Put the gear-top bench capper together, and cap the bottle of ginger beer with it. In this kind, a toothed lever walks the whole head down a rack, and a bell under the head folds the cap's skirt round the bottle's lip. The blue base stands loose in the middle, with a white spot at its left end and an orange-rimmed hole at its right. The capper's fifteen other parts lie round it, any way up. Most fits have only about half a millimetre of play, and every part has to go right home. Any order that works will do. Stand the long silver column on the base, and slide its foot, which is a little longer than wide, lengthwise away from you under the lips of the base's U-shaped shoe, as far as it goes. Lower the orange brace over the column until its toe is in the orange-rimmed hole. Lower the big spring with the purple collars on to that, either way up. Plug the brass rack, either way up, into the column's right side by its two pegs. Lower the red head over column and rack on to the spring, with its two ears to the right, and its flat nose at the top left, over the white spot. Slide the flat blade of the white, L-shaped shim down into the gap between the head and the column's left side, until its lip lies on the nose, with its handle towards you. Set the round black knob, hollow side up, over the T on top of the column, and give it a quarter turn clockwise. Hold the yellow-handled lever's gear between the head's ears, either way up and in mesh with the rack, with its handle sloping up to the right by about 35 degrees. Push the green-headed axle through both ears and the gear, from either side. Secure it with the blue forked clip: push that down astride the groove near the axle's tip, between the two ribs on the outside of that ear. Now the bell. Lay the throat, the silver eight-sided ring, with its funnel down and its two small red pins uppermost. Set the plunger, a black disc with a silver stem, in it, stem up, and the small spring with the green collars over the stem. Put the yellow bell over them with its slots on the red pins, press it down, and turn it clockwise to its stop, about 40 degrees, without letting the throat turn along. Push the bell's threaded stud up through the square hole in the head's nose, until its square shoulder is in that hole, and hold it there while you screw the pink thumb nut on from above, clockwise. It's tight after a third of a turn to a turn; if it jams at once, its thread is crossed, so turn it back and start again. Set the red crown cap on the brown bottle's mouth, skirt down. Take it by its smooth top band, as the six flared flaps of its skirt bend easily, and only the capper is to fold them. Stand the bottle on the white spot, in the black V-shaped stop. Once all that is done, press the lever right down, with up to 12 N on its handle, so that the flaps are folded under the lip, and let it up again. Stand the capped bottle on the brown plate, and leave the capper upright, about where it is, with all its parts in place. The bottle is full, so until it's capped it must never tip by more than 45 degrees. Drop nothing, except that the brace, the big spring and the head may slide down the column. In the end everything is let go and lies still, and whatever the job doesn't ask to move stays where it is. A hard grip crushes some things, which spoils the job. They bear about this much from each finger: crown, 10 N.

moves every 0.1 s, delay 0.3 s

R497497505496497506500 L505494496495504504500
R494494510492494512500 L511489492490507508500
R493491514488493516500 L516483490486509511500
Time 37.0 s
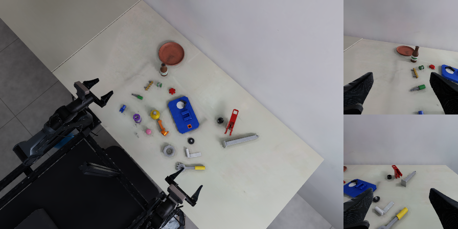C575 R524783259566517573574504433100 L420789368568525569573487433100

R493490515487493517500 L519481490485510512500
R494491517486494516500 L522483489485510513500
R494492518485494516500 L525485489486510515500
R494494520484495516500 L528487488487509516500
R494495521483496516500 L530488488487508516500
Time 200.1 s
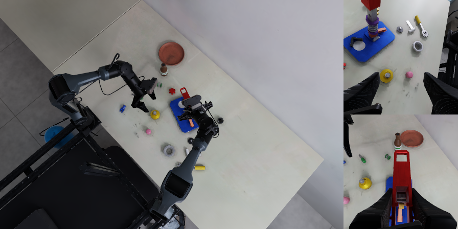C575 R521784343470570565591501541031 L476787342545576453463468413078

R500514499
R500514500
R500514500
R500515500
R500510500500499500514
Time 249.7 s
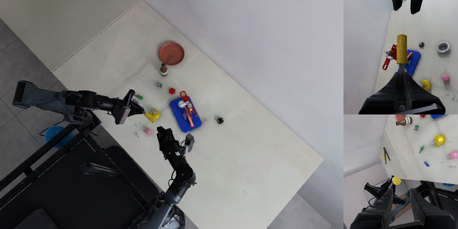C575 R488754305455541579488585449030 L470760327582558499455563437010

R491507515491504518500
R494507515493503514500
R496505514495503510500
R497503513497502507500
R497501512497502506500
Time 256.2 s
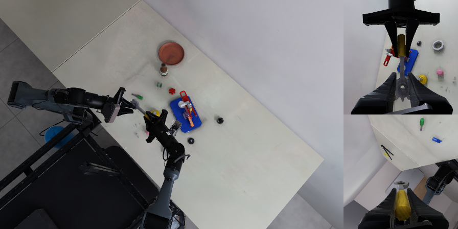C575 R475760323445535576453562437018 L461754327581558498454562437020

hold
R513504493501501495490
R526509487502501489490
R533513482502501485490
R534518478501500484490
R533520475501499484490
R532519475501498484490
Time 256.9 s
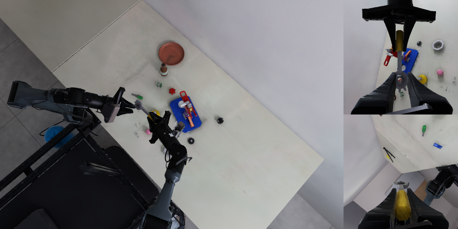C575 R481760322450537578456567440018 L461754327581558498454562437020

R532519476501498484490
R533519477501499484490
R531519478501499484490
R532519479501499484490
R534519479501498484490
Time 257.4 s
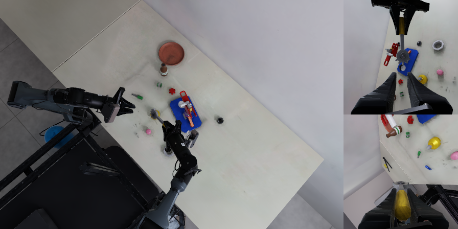C575 R496766313460545580471577443018 L461754327581558498454562437020

R532518480501498485490
R533518482501498484490
R534520484501499484490
R532520487501499485490
R534522491501499486490
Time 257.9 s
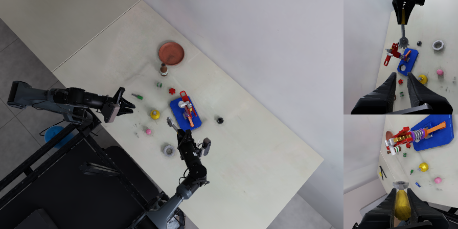C575 R512770306473550582490583446018 L461754327581558498454562437020

R537522494501499485490
R538521496501500486490
R536518506501501487490
R532513514502501490490
R528509518502501491490
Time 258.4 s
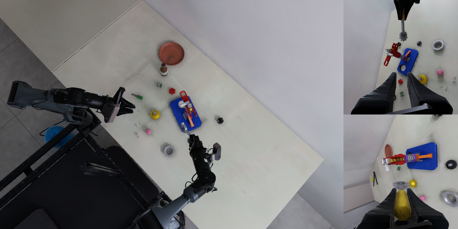C575 R526776302484553583510585448018 L461754327581558498454562437020

R524507517502500493490
R515505512501500495490
R505505512
R498504512
R496504513
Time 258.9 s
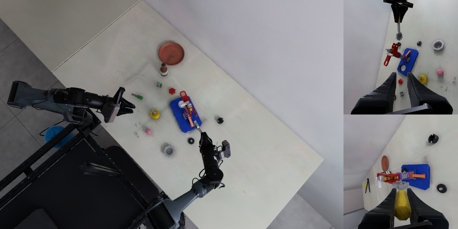C575 R539781306493554584521583448018 L461754327581558498454562437020

R498503509
R499503508
R498504508
R497504509
R497504510
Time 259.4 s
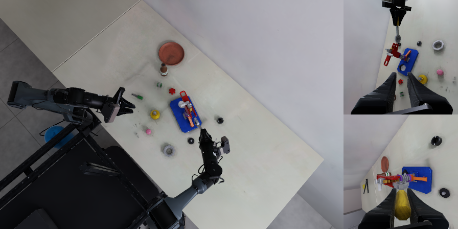C575 R538782310494554584523583448018 L461754327581558498454562437020

R498504508
R499503506
R500502503
R501502502
R501502502
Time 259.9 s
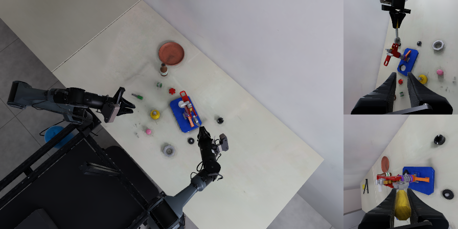C575 R537783312494554584523583448018 L461754327581558498454562437020

R501502502
R501502501
hold
hold
hold
hold
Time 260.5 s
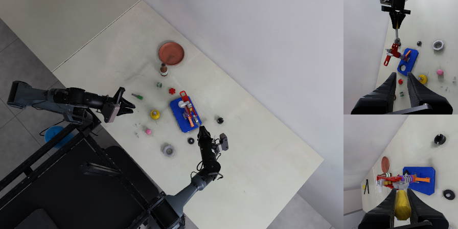C575 R537783313494554584522583449018 L461754327581558498454562437020

R499499501
R497498501
R498498501
hold
R499499502
R498499505
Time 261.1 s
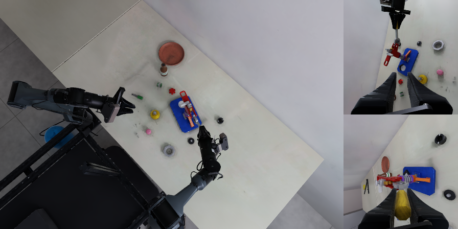C575 R537783313493554584522583449018 L461754327581558498454562437020

R497499505
R497500506
R497500507
R498500505
R500500503
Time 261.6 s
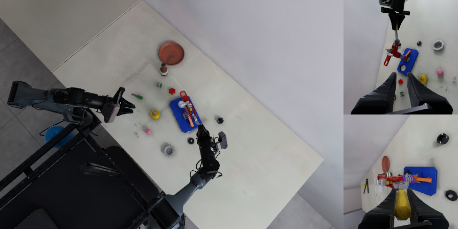C575 R536783315493554584523583449018 L461754327581558498454562437020

hold
hold
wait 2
R499499503
R498499505
R497500507
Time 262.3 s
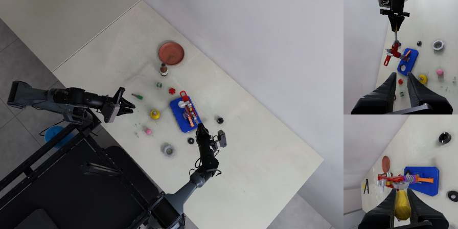C575 R535783316493554584523583449018 L461754327581558498454562437020

R496500508
R496500508
R497500508
R498500505
R499500502
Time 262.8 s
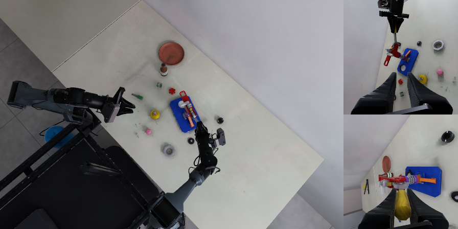C575 R534783319493554584523583449018 L461754327581558498454562437020

R500499498
R501499496
R501499497
R500499497
R500499497
R500499497
R499499498
R499499498
R499499498
R499499498
R499499498
hold
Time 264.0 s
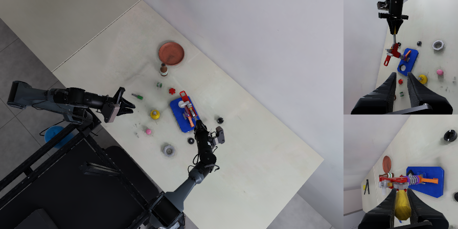C575 R533783320493554584522583449018 L461754327581558498454562437020

hold
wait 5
L500514508499497506500
L500527516499494513500
L500528516500494513500
L500535517499493516507
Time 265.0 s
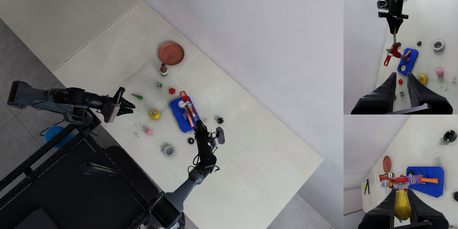C575 R533783320494554584522583449018 L461754327581558498454562437020

L500539519498492518507
L500534517498493516500
L499536517498494517505
L499538519499493518505
L499532516499494515500
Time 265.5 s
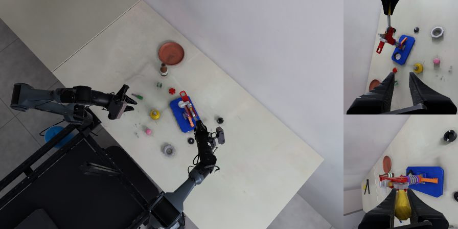C575 R533783320494554584522583449018 L461764334569572505450554432027

L499533517499493516500
L499536521499492517500
L499531518499493515500
L498533520499493516507
L498535522499492518507
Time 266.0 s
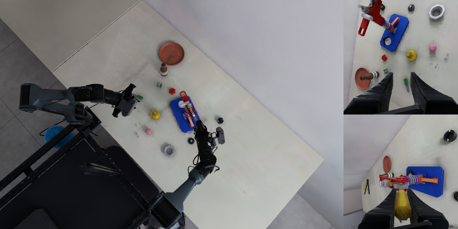C575 R533783320494554584522583449018 L461777341552585509446541427031

L498530519499493515500
L497532519499493516500
L497535521499492518500
L496530519499493515500
L495532520499492516500
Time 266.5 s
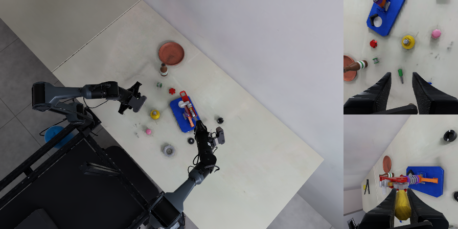C575 R533783320493554584522583449018 L461790348531594512445528421037

L496535521499492518500
L496530518499493516500
L495531518499493516500
L494529518499493516500
L494529518499493516500
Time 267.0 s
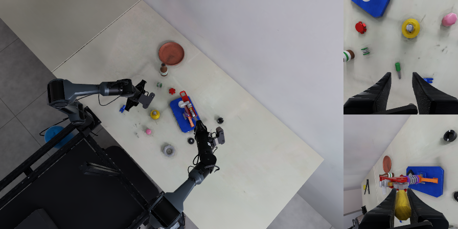C575 R533783320493554584522583449018 L462802355510599513449516416037

L494520513500495511500
L494517511500496510500
L494516510500496509500
L494516510499496509500
L493514509499496509500
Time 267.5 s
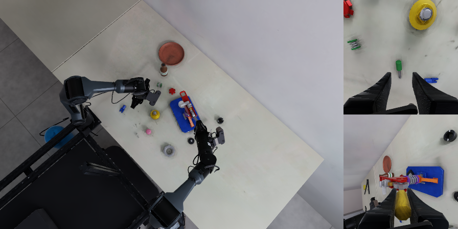C575 R533783320493554584522583449018 L462812361492599513453508412037

L493512508499497508500
L493511507499498507500
L493511507499498507500
L494511507500497507500
L494509506500498506500
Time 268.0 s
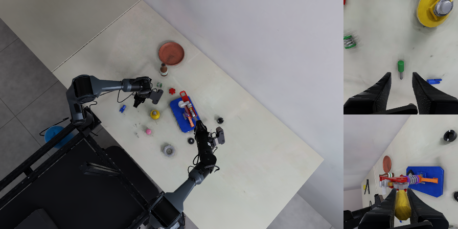C575 R533783320493554584522583449018 L462817364484598512456504410037

L493507504500498505500
L493504503499499504500
L493503502499499503500
L494503502499499503500
L494503502499499503500
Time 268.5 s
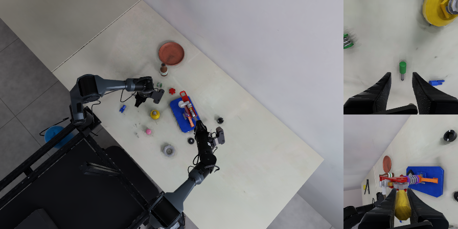C575 R533783320493554584522583449018 L462820365479597512458502409037

L495503501
L497502501
hold
hold
hold
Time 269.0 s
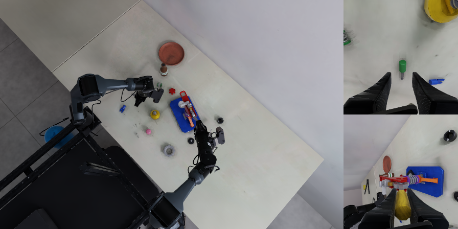C575 R533783320493554584522583449018 L461820366477597511459501409037

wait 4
L498509500500501500492
L496516501500501499492
L495520501
L495520502
L497516502499501499500
L497513501
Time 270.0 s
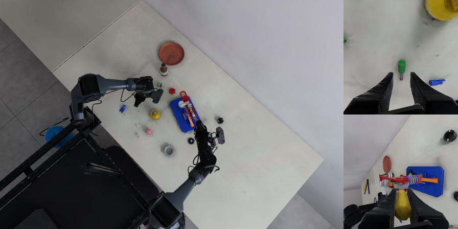C575 R533783320493554584522583449018 L460823366476597510459500409031

L497511501
L497510500
L498510500
L498511500
L497511500
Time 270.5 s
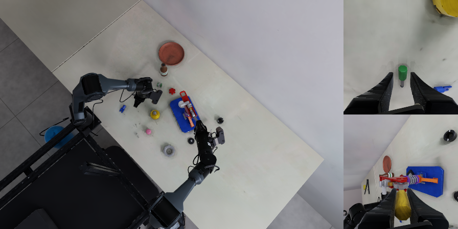C575 R533783320493554584522583449018 L459828367477597510459499409031

L498508500
L498505500
L499503500
L499503500
L498503500
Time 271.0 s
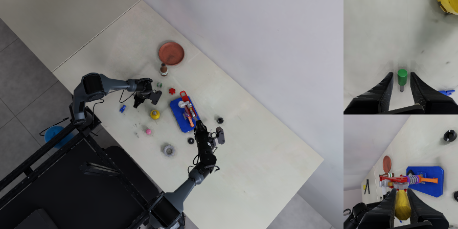C575 R533783320493554584522583449018 L458831367477597509459499409031

L498503500
L499502500
hold
hold
hold
L500500500501500500470
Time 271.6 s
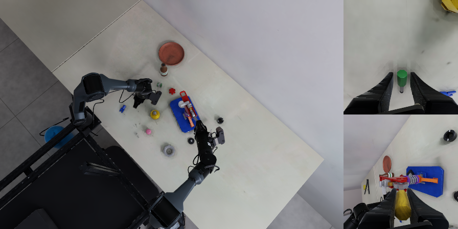C575 R533783320493554584522583449018 L458831367477597510458499409031

L500500500501500500470
L500500500500500500485
L500500499500500500486
L500500499500500500486
hold
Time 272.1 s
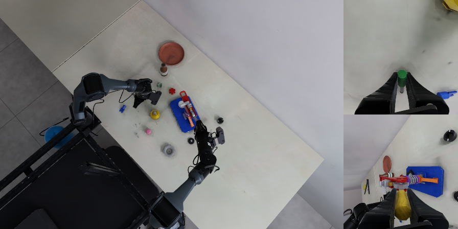C575 R533783320493554584522583449018 L458832367477597510458500409015

L500495498
L500490497
L500478498
L499466499
L500471499
L502481499
L502491499
L502494499
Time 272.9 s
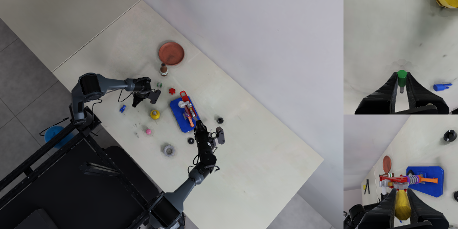C575 R533783320493554584522583449018 L457826367477597511459500409015

L503494499
L503495499
L502497499
L501498499
hold
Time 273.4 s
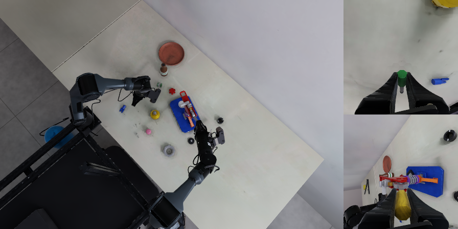C575 R533783320493554584522583449018 L457823367477597511458500409015

hold
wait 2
L500501499500507500490
L500501498500515500490
L500501497500521500490
L499502496501523500490
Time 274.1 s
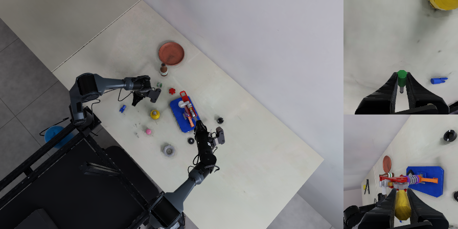C575 R533783320493554584522583449018 L457823367477597511458500409015

L499503498502524500490
L499503499502525500490
L499503499501525500490
L499503499501525500490
L499503498501524500490
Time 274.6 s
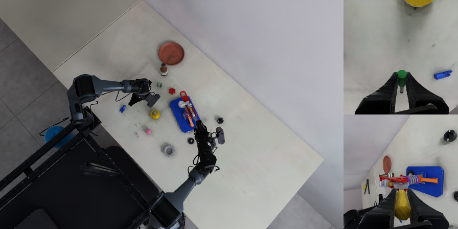C575 R533783320493554584522583449018 L458822365481597515436499423015

L500504498502524500490
L500504498502525500490
L500503498502525500490
L499503498501525500490
L500503498501525500490
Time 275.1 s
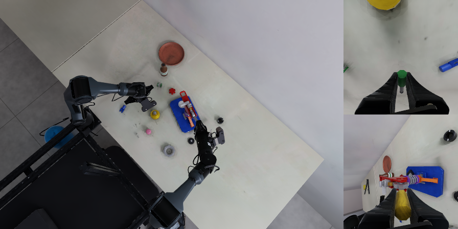C575 R533783320493554584522583449018 L458822364487597520415500448015

L500503498501525500490
L500503497502525501490
L500503497502525500490
L499503497501525500490
L499503497501525500490
